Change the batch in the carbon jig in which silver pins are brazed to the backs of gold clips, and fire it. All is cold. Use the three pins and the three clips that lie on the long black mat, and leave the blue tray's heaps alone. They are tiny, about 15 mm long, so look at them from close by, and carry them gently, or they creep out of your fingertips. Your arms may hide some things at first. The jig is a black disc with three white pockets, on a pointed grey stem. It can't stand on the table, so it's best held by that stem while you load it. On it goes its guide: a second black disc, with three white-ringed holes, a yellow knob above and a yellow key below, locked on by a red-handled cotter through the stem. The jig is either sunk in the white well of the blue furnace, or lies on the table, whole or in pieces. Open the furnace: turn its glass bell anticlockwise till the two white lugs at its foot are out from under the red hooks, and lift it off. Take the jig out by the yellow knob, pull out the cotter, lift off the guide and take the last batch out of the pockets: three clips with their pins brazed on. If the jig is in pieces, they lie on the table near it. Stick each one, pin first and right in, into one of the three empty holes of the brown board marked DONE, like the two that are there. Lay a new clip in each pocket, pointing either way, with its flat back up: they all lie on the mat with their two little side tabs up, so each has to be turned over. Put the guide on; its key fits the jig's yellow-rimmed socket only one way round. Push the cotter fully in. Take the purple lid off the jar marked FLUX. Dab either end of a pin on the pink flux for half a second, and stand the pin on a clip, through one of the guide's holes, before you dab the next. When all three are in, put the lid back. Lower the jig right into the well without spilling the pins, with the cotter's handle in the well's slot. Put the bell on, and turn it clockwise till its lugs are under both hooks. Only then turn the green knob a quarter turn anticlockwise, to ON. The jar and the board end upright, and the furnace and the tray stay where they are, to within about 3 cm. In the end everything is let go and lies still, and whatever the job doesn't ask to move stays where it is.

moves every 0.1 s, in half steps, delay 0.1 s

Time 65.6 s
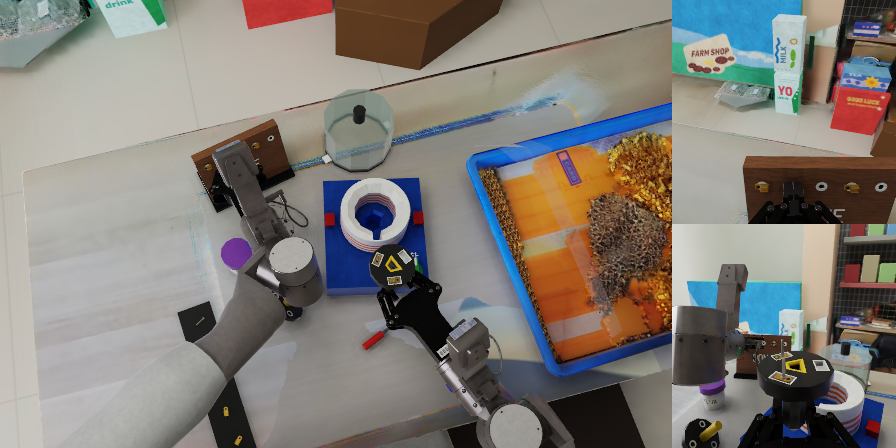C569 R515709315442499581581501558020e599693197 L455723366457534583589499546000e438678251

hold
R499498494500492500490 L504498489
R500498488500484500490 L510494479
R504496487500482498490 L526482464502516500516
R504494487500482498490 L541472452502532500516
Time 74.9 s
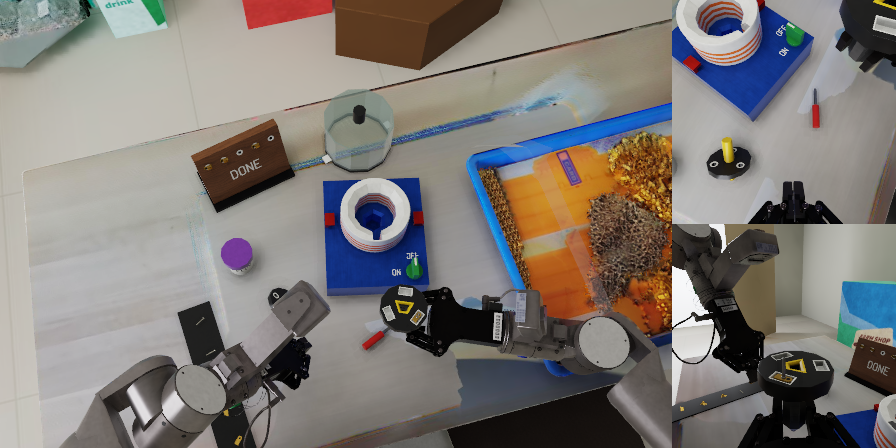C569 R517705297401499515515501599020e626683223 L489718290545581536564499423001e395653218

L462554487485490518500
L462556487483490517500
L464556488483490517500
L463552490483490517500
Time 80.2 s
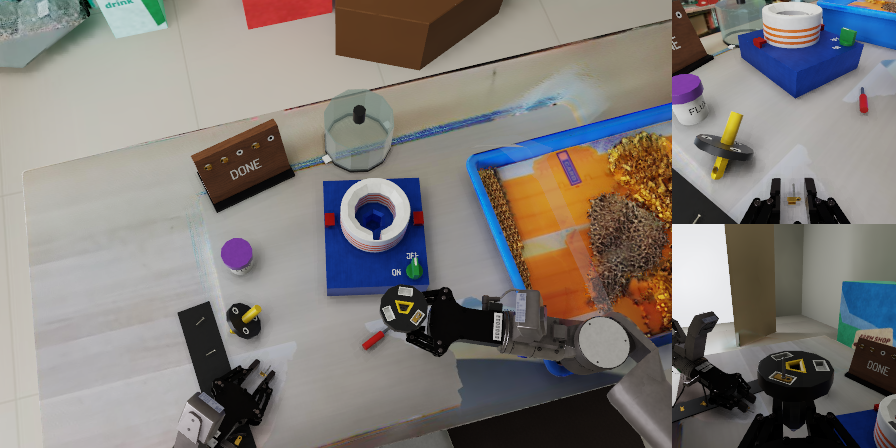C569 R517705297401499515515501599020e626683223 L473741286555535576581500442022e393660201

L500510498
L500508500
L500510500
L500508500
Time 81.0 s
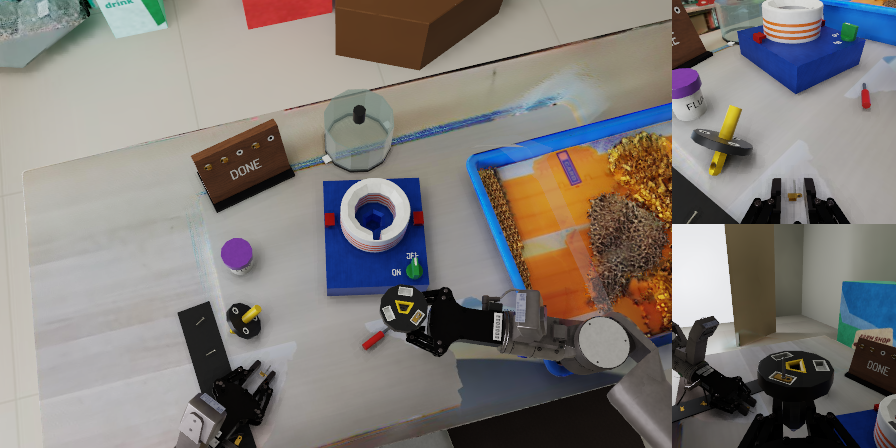C569 R517705297401499515515501599020e626683223 L473743286555535576581500442019e394661202

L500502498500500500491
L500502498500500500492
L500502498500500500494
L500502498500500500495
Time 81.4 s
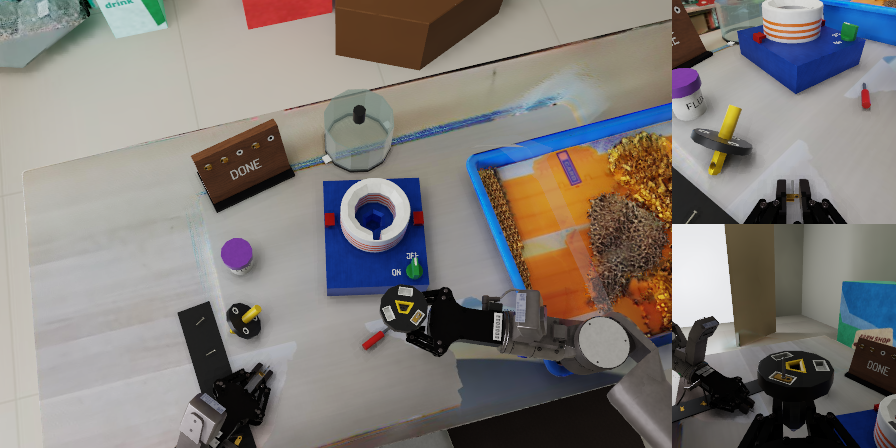C569 R517705297401499515515501599020e626683223 L473743286555535576581500442012e394661202

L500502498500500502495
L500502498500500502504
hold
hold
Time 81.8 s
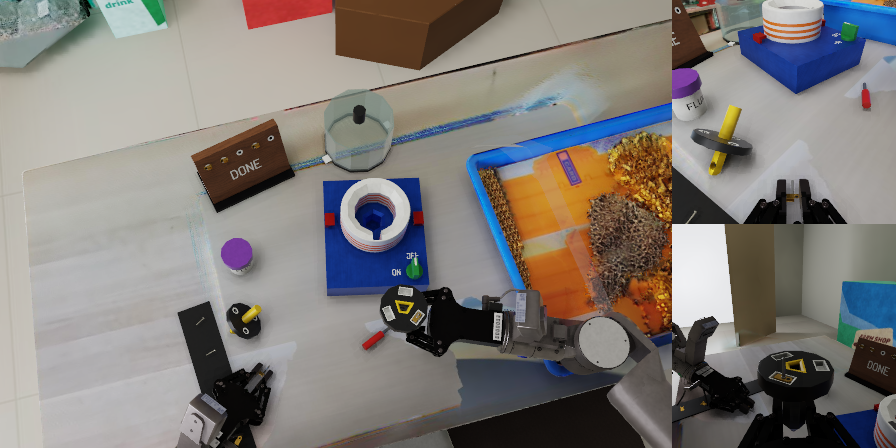C569 R517705297401499515515501599020e626683223 L473743286555535576581500442012e394661202

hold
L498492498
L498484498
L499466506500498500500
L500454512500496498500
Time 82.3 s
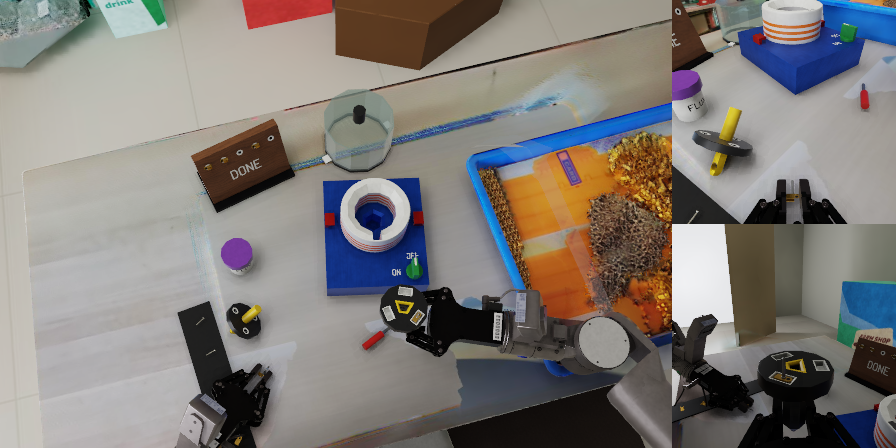C569 R517705297401499515515501599020e626683223 L473742285554536576581500442012e393660201

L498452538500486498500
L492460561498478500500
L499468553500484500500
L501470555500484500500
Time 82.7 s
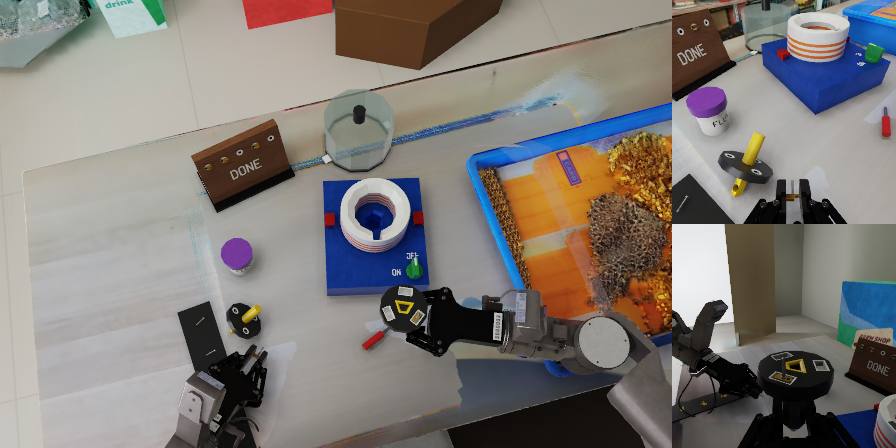C569 R517705297401499515515501599020e626683223 L471735293546537581587499451012e393659202

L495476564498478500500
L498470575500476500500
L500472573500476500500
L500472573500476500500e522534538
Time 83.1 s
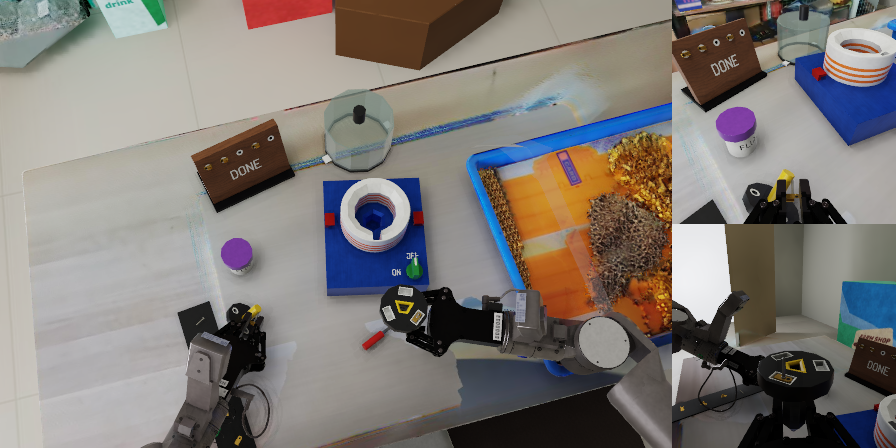C569 R517705297401499515515501599020e626683223 L469732304533539586593499464012e394661207

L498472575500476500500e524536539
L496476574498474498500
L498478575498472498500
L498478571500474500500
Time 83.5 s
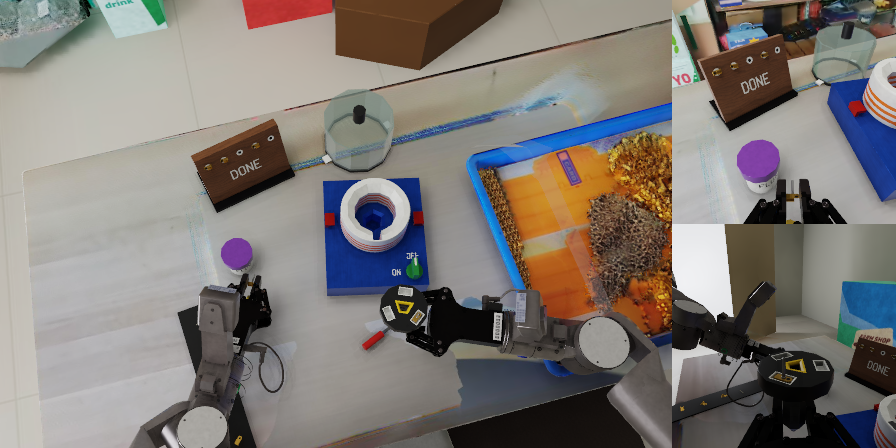C569 R517705297401499515515501599020e626683223 L468727318517541590598499482012e399667215

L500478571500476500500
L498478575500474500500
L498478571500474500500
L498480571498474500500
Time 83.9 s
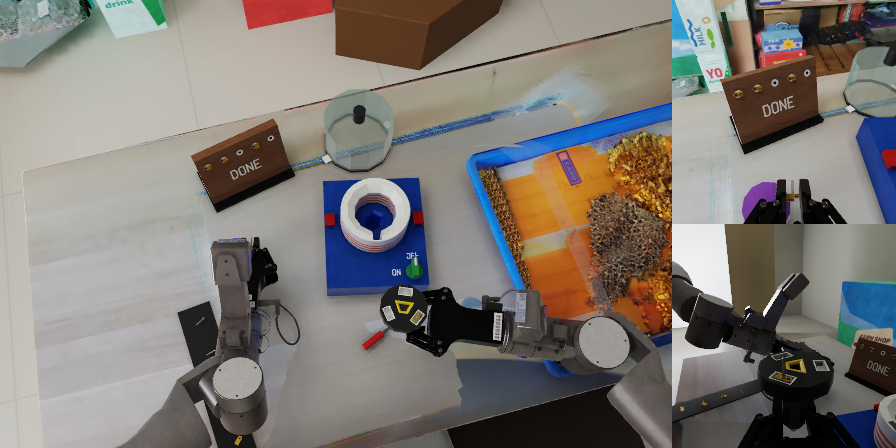C569 R517705297401499515515501599020e626683223 L467724333497542591600500503012e408673229

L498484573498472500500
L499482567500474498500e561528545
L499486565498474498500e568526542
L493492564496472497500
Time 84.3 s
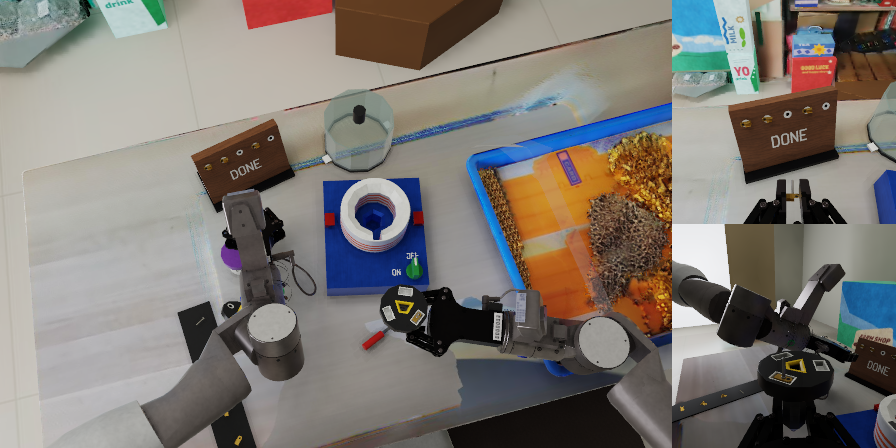C569 R517705297401499515515501599020e626683223 L466721347481544588598500522012e420677239

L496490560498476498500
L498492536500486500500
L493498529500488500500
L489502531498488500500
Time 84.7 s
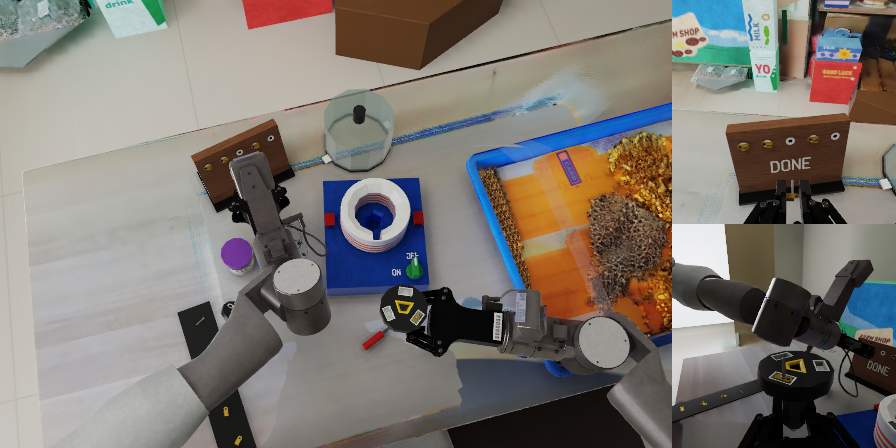C569 R517705297401499515515501599020e626683223 L466720356469545584594500535012e431679247

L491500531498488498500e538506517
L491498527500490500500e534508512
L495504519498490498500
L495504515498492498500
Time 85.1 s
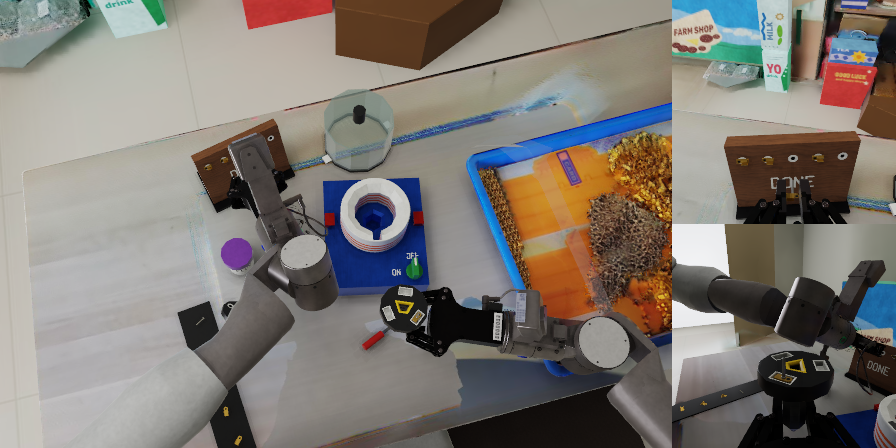C569 R517705297401499515515501599020e626683223 L464720361463546581591500542012e437679250

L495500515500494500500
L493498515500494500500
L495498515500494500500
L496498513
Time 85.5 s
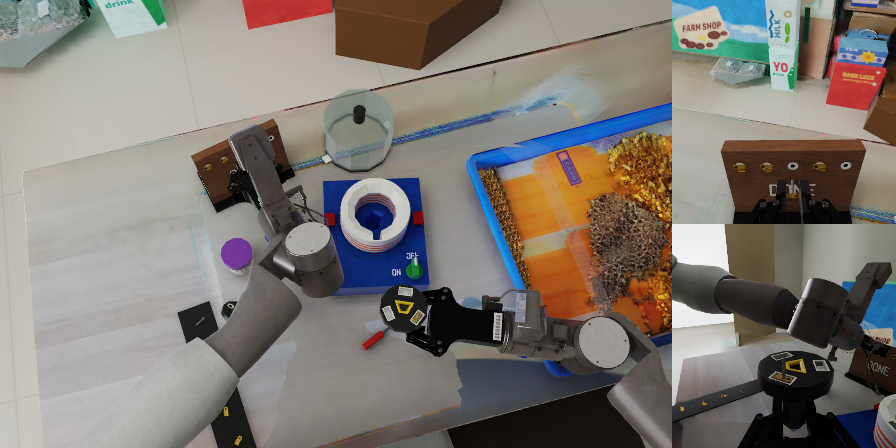C569 R517705297401499515515501599020e626683223 L463721364460547579589500545012e441679252

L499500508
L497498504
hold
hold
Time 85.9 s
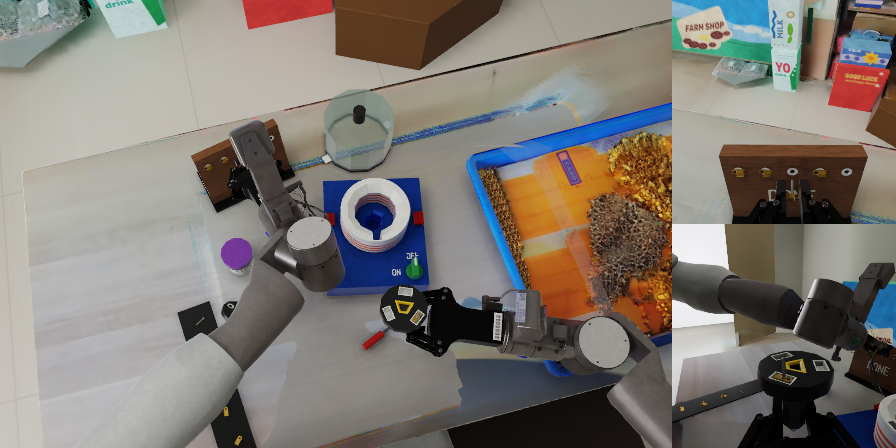C569 R517705297401499515515501599020e626683223 L463721365459547578588500547012e443678253

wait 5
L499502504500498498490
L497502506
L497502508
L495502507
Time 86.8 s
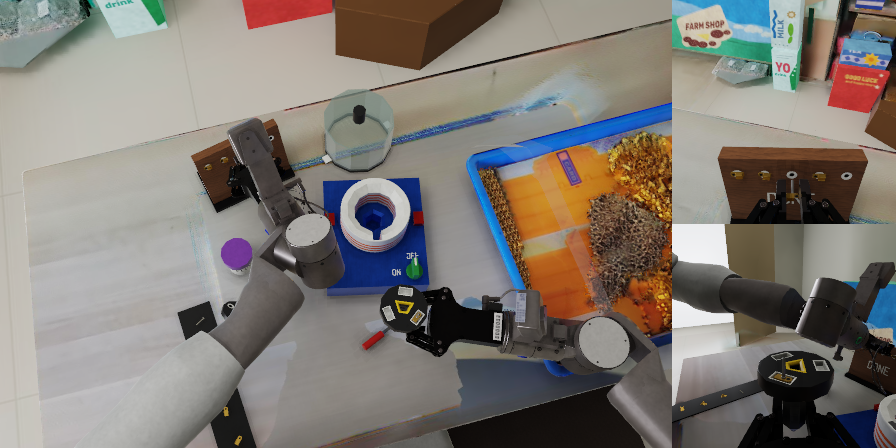C569 R517705297401499515515501599020e626683223 L463721366458547578588499547012e443678253

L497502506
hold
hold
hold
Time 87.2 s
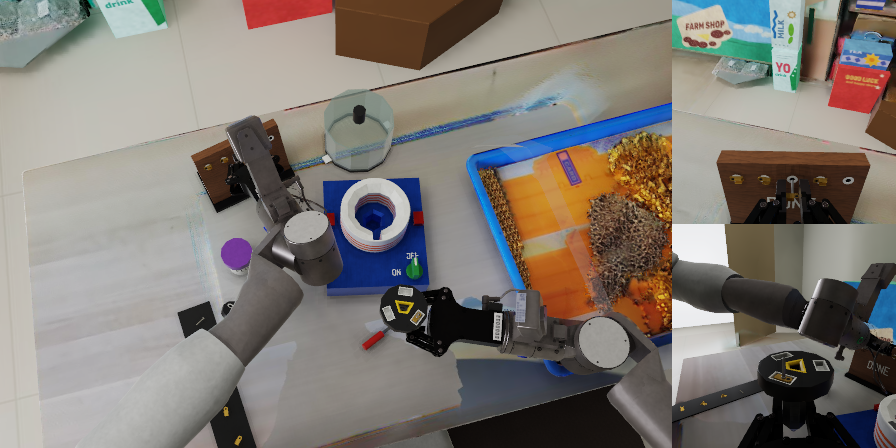C569 R517705297401499515515501599020e626683223 L462721367458547578588499548012e444678253

hold
L500502502
L499502504
L497502506
L495504505
L497502504
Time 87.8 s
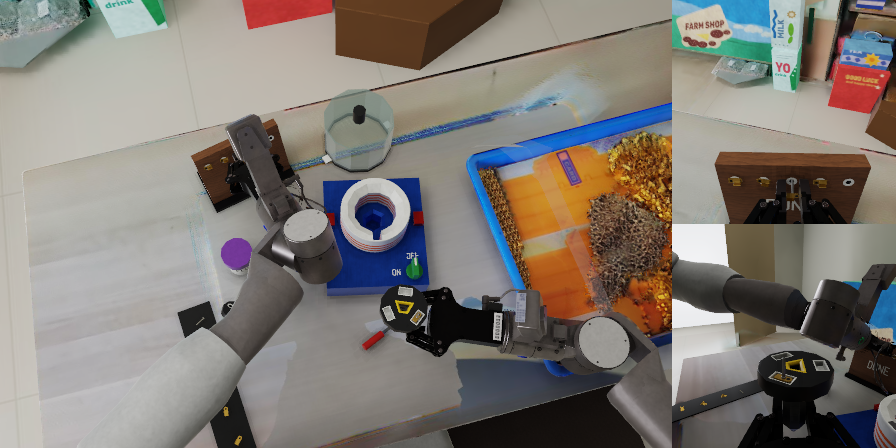C569 R517705297401499515515501599020e626683223 L462722368458547578588499548012e444678254

hold
hold
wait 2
L497500504
L497500506
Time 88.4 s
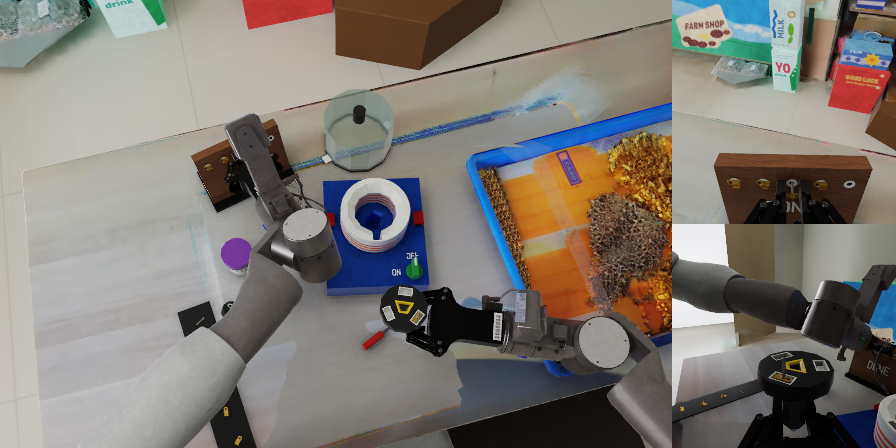C569 R517705297401499515515501599020e626683223 L462722368458547578588499548012e444678254

L497500504500500502514
L500500502500500502508
L500500500500500500505
hold
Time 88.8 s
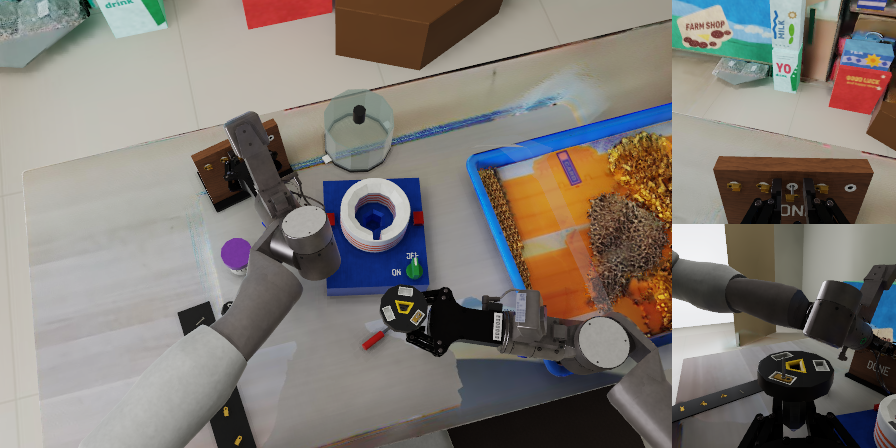C569 R517705297401499515515501599020e626683223 L461722369458547578588499548020e445677254

hold
hold
L503500494
L506498489
L506504489505502505500
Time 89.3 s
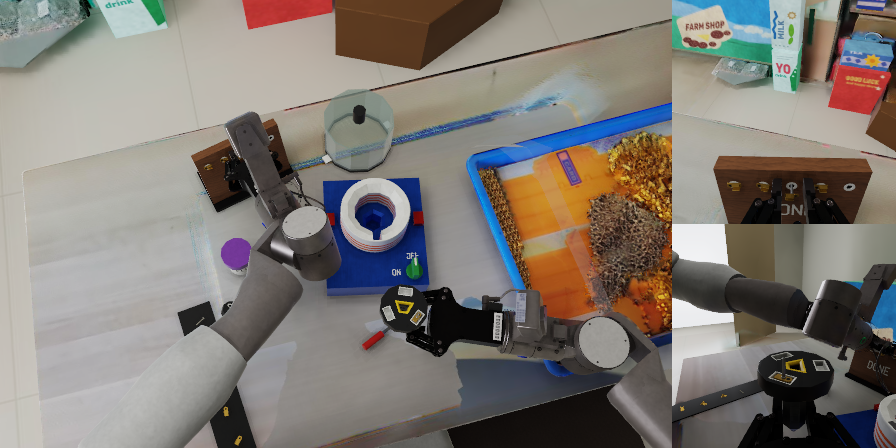C569 R517705297401499515515501599020e626683223 L461721368458547578588499548020e445678254

L504510490513502508500
L504520489515504509500
L506522487515504509500
L502516490509502506481
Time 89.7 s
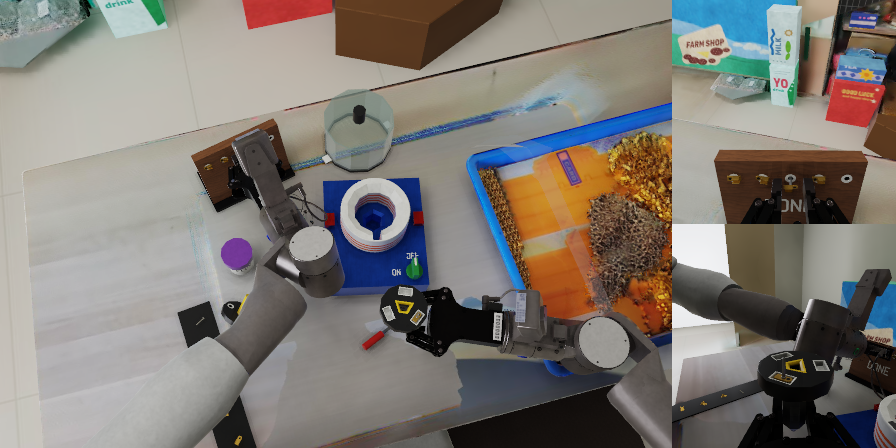C569 R517705297401499515515501599020e626683223 L462722367457537583589499546020e444680252

L501510494502500502481
L500502500500500502491
hold
hold
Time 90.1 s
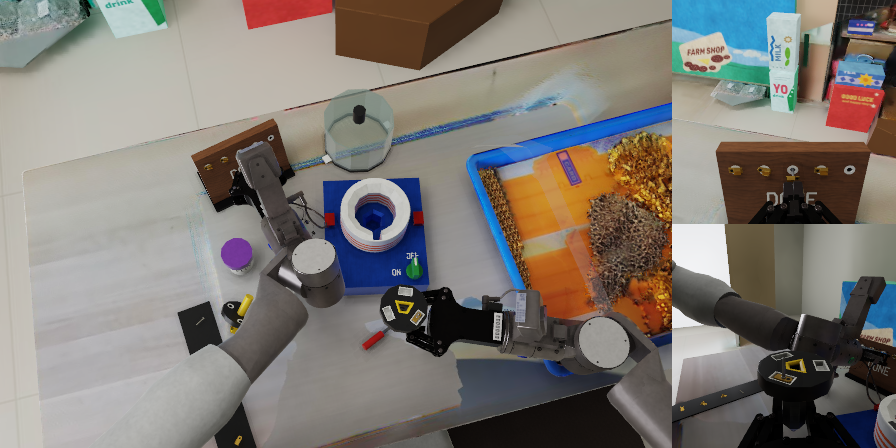C569 R517705297401499515515501599020e626683223 L462724366457534584589499546000e445681251

hold
L497498504
L494496509
L494496511
L494496511
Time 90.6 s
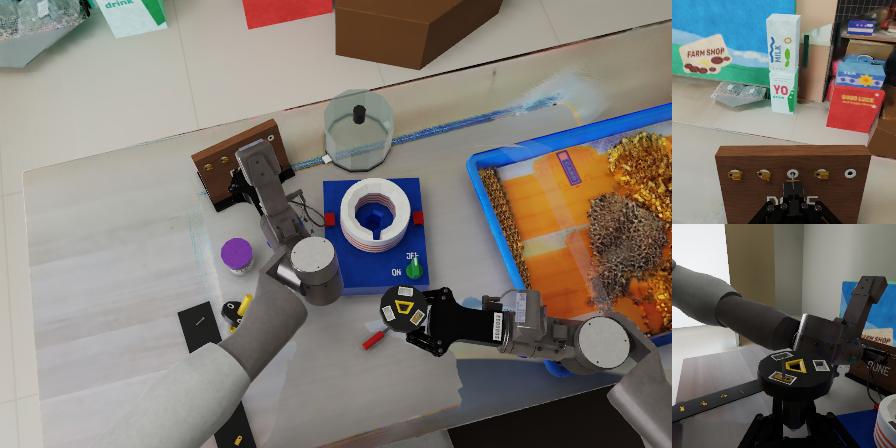C569 R517705297401499515515501599020e626683223 L462724367457534584589500546000e445681251

L494498511
L494498511
L497500506
hold
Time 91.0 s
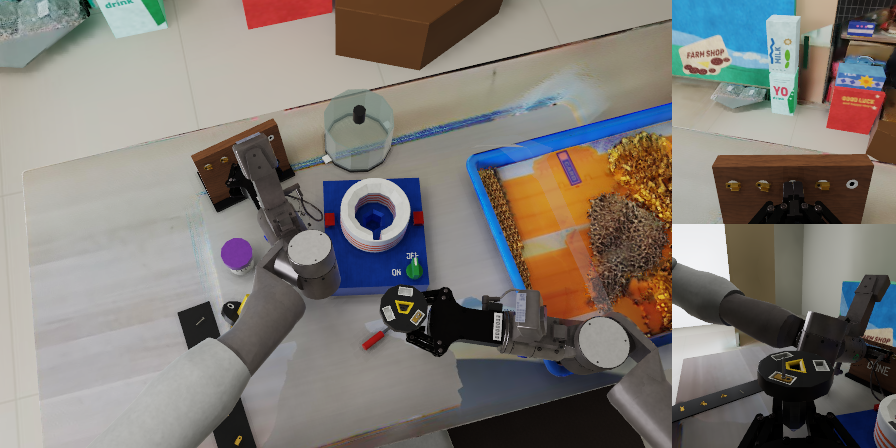C569 R517705297401499515515501599020e626683223 L461723369457534584589500546000e445680252

hold
hold
R499498494502492500490 L504496490
R498498488502482500490 L509492481
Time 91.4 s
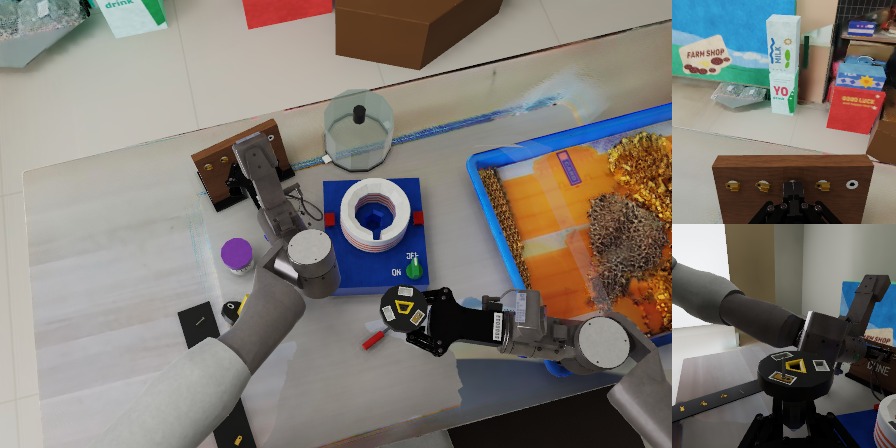C569 R517705297401499514514501599020e626683224 L461723369457534584589500546000e444680252

R500500488500478500490 L524484466500516500516
R500500490500480500490 L536478453502532500516
R500500490500480498490 L538474446502540500513
R498500488500478500490 L540474444500540500500
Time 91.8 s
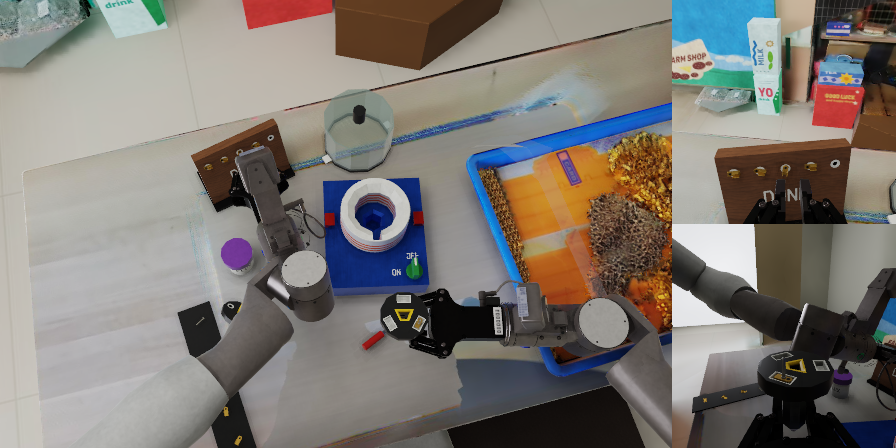C569 R517704294400498499499501600020e626684230 L466719362469533589594499533014e435680247

R498500489502480500490 L540472444502540500500e424498447
R498500489502480500490 L540472446502540500500e432494446
R500498488500478500490 L536476443500538498500
R500498490500480500490e502492547 L534472445502538500500
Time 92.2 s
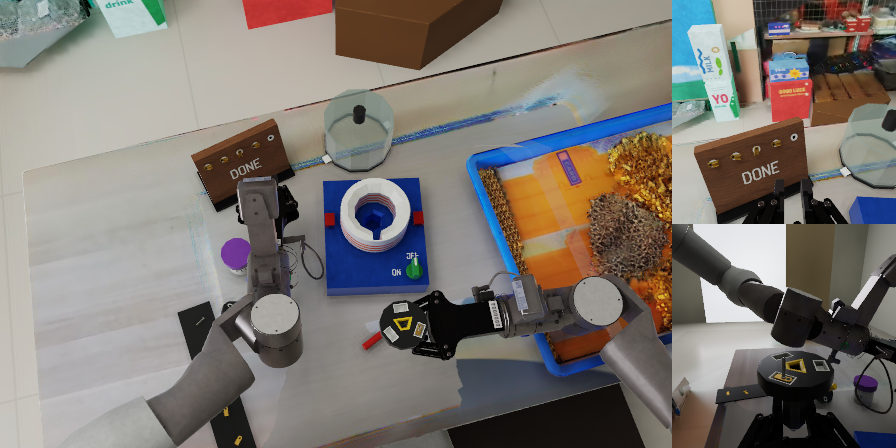C569 R516704291401498486486500599020e625685236 L474714353493533594600499508015e421679238

R500498490500480500490e504488549 L536470445502538500500
R500502486502478498490 L536470445502538500500
R498500489502478500490 L536470445502538500500
R498498489500480500490e494492548 L536472445502538500500
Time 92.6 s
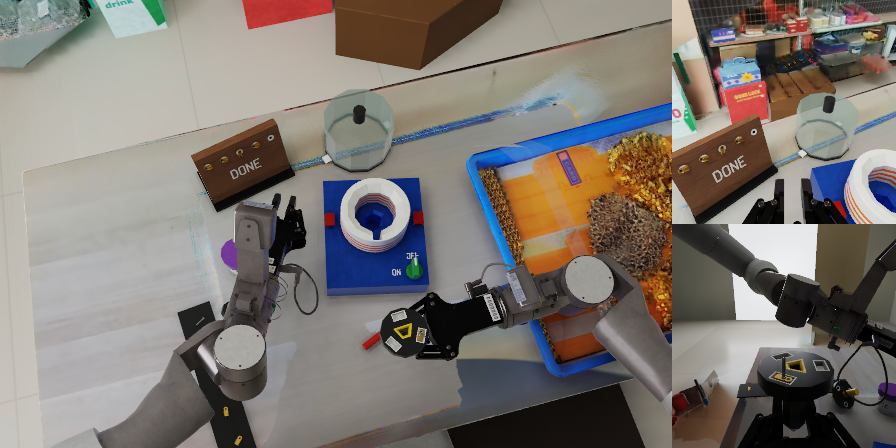C569 R517704288405499469469500595020e625684245 L483708341523532592597499476015e408673229

R496498489500480500490e498486550 L535470447502538500500
R500502488502478498490 L533470447502538502500
R499498496502488500490 L533470447502538502500e472476463
R498496502e506482523 L534470445502538500500e477480466
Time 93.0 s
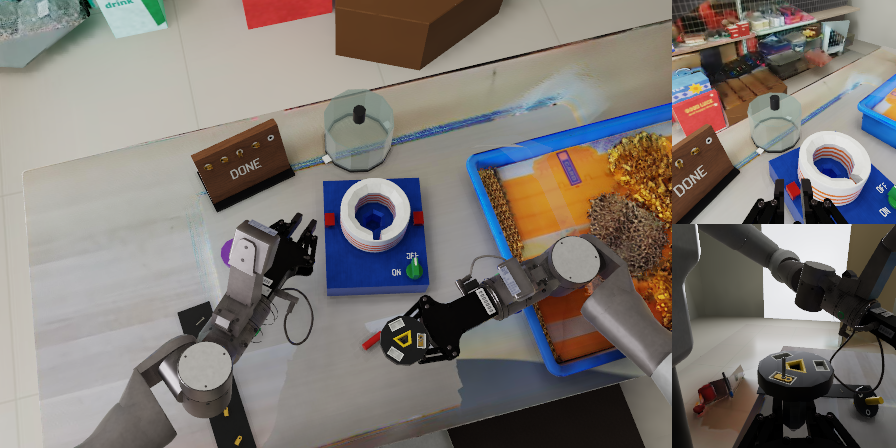C569 R517704285410499456456500590020e623683252 L490703332545531584588499453015e401666224

Re512474524 L534470445502536498500
R500504498 L534470445502538500500
L535468447502538500500
L533470449502536500500
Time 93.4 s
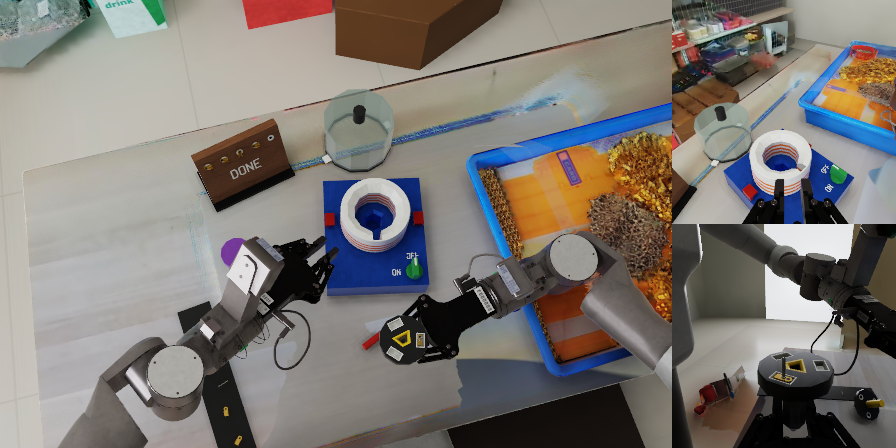C569 R516704285411498455455500589020e625679256 L499696319569530566569499428015e397661218

Re509478520 L536470445502538500500
Re510474524 L536470445502538500500
L535470447502538500500
L533472449502536500500
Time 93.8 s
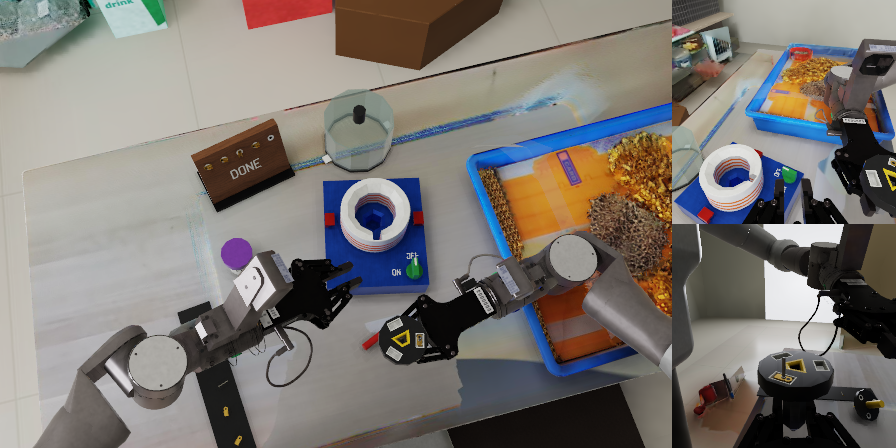C569 R516704285411498455455500589020e626677259 L507690307585529544546499411015e396657218

L535470447502536498500e506502515
Re504484515 L537470447502538498500e509506520
Re505480517 L523482473502522498500
L520488477502518500500
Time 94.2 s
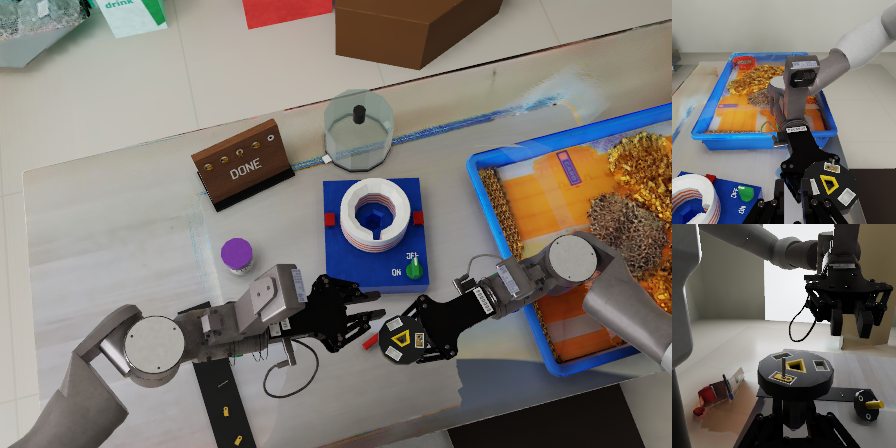C569 R516704285410498455455500590020e626675260 L514684296594528521522500402015e397656221

L524488468500524500500
L526486468500524500500
L524498480502518500500
Re502486512 L523506486502514500500
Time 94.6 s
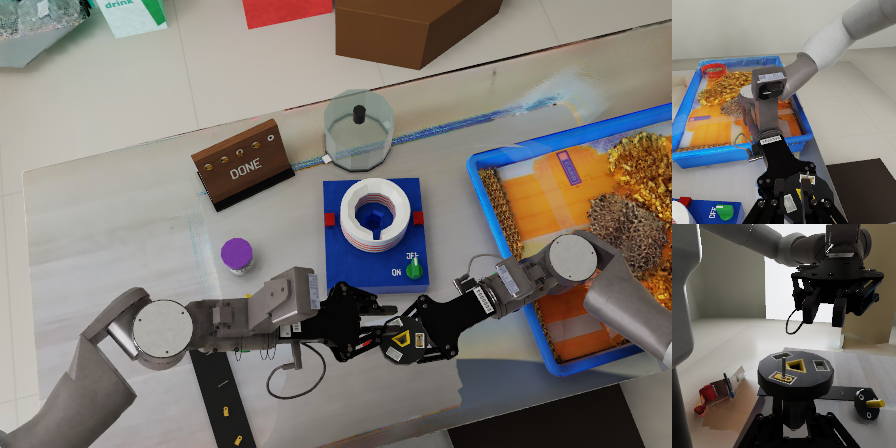C569 R516704285411498455455500589020e627674261 L519682290596528507507500400015e398656226

Re504484515 L520510489500510500500
L515510492500508500500
L513508494500508500500
L511508494500506500500
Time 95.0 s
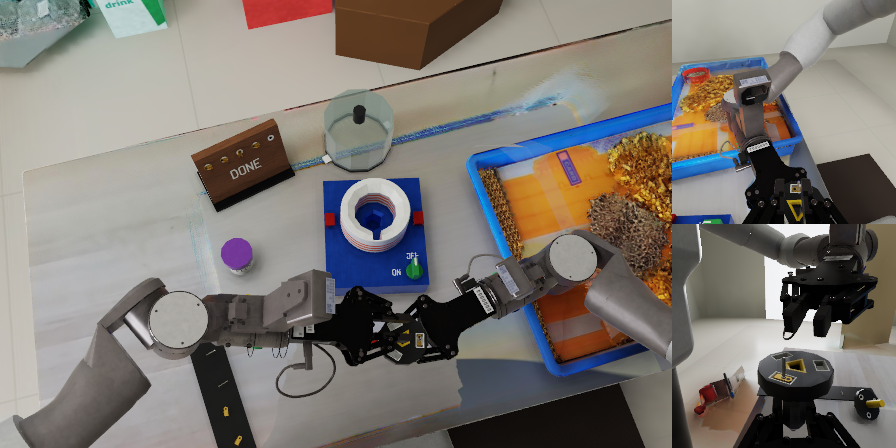C569 R516704285411498455455500589020e627672263 L522683288596528500499501400015e400657230

L509506495500506500500
Re502488511 L509506493500506500500
Re502486512 L509506495500506500500
L507506495
